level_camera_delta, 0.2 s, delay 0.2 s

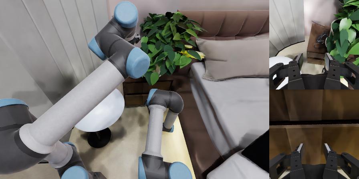R 160 1049 814, -5 32 95, 100 0 5, 42. L -42 344 642, -6 72 69, 98 -11 20, 46. Camera 1187, 0 73 68, 100 0 0

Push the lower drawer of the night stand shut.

R500492496501500500499 L500500500500500500501
